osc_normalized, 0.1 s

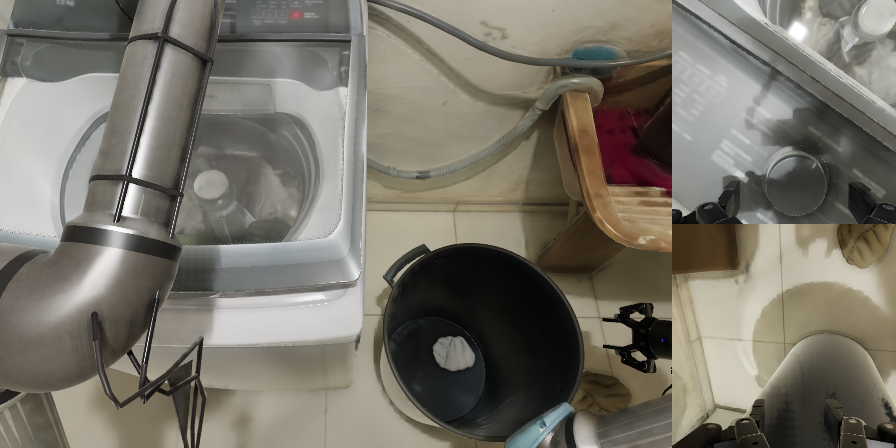R 374 -522 528, 27 34 -90, -96 4 -27, 52. L 817 333 1037, 33 -1 -94, -53 82 -19, 88. Camera 158 79 1575, 41 0 -91, 2 -100 0

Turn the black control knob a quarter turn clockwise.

[-0.036, -0.091, -0.153, -0.027, 0.055, -0.056, -0.20, -0.002, 0.000, -0.002, 0.000, 0.000, 0.000, -1.00]
